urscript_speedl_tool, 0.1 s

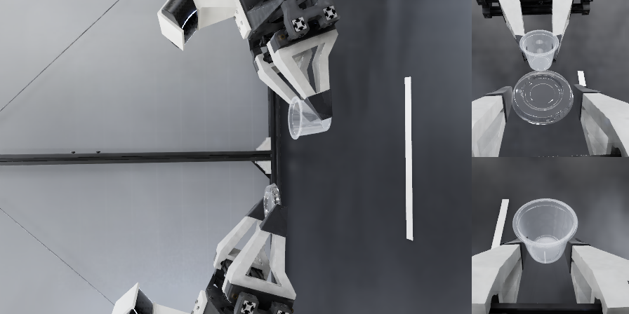R -370 147 7, 13 36 -92, -99 1 -13, 28. L -353 92 -104, -11 35 93, 99 1 12, 46. Camera 209, -98 16 -13, 16 99 0

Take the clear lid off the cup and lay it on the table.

speedl(in_tool([-0.054, 0.000, 0.020, 0.00, 0.00, 0.00]), a=5) # right
rq_move(154) # right
speedl(in_tool([-0.117, -0.001, 0.019, 0.00, 0.00, 0.00]), a=5) # left
rq_move(79) # left
